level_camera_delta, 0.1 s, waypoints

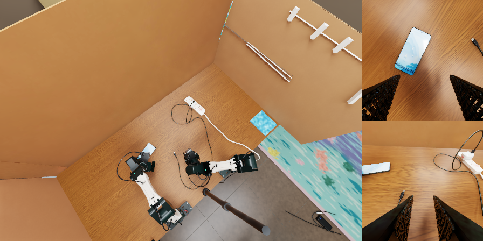R 49 1195 155, -48 50 72, 81 -6 58, 42. L -235 1195 86, 8 92 39, 99 -1 -17, 96. Camera 1299, 1 95 31, 100 -1 0

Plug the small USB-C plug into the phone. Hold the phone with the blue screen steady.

R459522485490510502499 L479523546481527515500
